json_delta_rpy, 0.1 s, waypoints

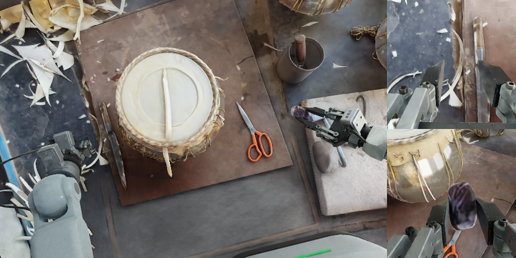R 422 -59 355, 62 59 -52, 69 -73 0, 30. L 529 573 192, 56 4 -83, 6 -100 0, 39. Camera 339 254 1081, 15 -4 -99, -24 -97 0

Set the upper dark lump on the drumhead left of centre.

{"right": {"position": {"x": 23.1, "y": 82.2, "z": 52.9}, "rotation": {"roll": 0.6, "pitch": -3.5, "yaw": 17.7}, "grip": 0.00}, "left": {"position": {"x": 0.1, "y": -0.6, "z": 0.1}, "rotation": {"roll": 0.0, "pitch": 0.1, "yaw": 0.1}}}
